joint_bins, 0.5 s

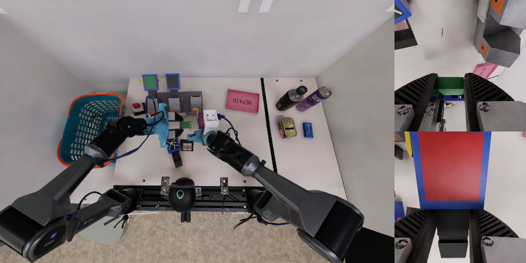R joints 46 88 -59 -17 44 54, 278 -57 104, 41 15 -90, 9 -99 -12, 36. L joints -25 84 -57 -36 40 -85, 303 53 135, 31 -55 -77, 94 2 35, 30. Camera 111 -27 698, 28 1 -96, 1 -100 -1

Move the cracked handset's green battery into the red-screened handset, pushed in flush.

128 128 128 128 129 128 0 121 132 125 131 124 120 0
